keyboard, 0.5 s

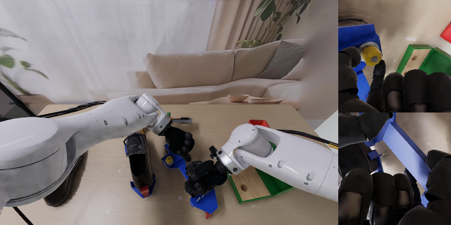R 79 545 182, -10 98 17, 89 1 45, 25, tips -10 -130 202, 8 -164 201, -4 -124 119, -5 -129 104, 21 -117 96. L 52 534 286, 1 100 -2, 93 -2 -38, 32, tips -20 138 203, 2 171 194, -4 128 108, 4 136 94, 15 128 80. Camera 622, -1 72 70, 100 1 0

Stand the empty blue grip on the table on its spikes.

R> x25 L> a32 r60 s2 q9 j1 z4 thumb -1 -1 0
